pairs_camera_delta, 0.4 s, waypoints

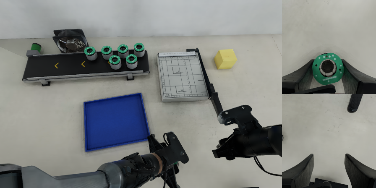R 260 152 507, -4 35 94, 96 -25 14, 53. L 101 208 565, 52 17 84, 41 81 -42, 43. Camera 589, 0 -46 -89

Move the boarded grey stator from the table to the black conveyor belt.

R: position x=+0 y=+0 z=+0 rotation rx=+0.0 ry=+0.1 rz=+0.0 grip=+1 | L: position x=+0 y=-21 z=-43 rotation rx=+0.0 ry=+0.1 rz=+0.0 grip=-6
